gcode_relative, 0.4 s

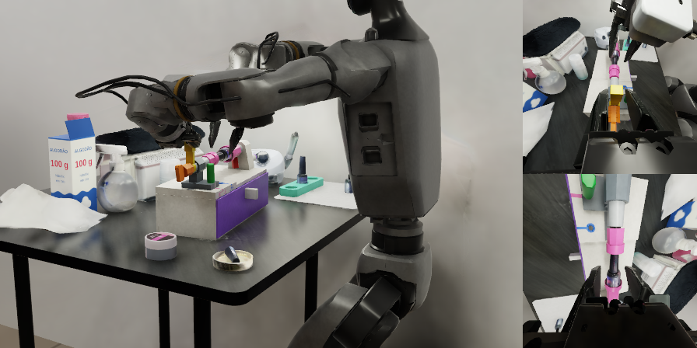R 307 20 151, 27 4 -96, 95 14 28, 35. L 298 140 173, 18 -87 -45, -98 -20 0, 23. Camera -322 1008 340, 47 -86 -21, -88 -48 1

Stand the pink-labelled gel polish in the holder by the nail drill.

T1 G91 G1 X6.5 Y1.2 Z-16.9 A0.0 B0.0 C0.0 S35.6
T2 G91 G1 X0.1 Y-0.2 Z-0.9 A-0.1 B0.0 C0.0 S22.3
